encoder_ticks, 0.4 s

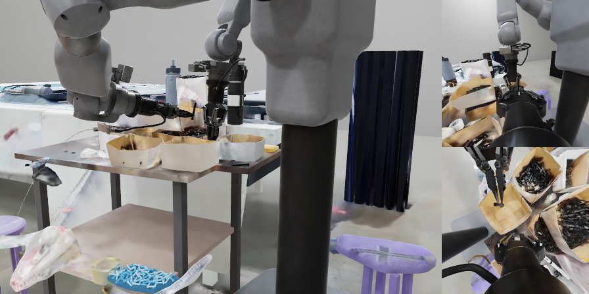R joints -119 -78 59 117 115 -26 5, 342 -58 55, 4 9 -99, 94 -35 0, 17. L joints 1 -32 62 -91 -57 -26 61, 339 37 149, -25 -94 -22, -96 27 -7, 5. Camera -430 880 285, 60 -77 -20, -79 -62 0
690,1162,2718,3375,3355,1754,2110,17,2059,1683,2756,1011,1394,1753,2743,5

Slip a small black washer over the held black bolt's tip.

657,1173,2719,3365,3343,1763,2125,17,2059,1683,2756,1011,1394,1753,2743,0
